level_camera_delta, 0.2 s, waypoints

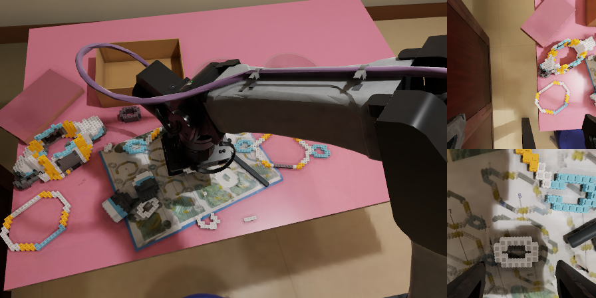R -17 535 264, -5 98 18, 96 0 28, 56. L -393 261 154, -6 88 47, 98 -2 18, 90. Camera 570, 6 88 48, 100 -7 0

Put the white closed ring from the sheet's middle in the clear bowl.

R498516500501501499501 L500500500
